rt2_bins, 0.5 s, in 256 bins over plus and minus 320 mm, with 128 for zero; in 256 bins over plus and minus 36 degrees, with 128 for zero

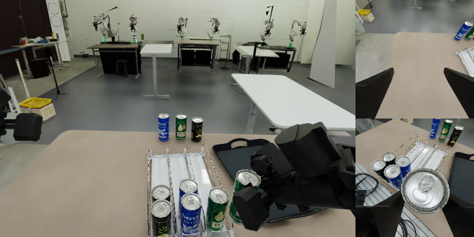R 227 -148 206, 60 44 -67, 60 -80 2, 48. L 348 412 273, 76 1 -65, 1 -100 0, 86. Camera -91 12 552, 88 -1 -47, 0 -100 2

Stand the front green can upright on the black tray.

0 127 118 135 128 128 128 240 128 128 128 128 128 128 0
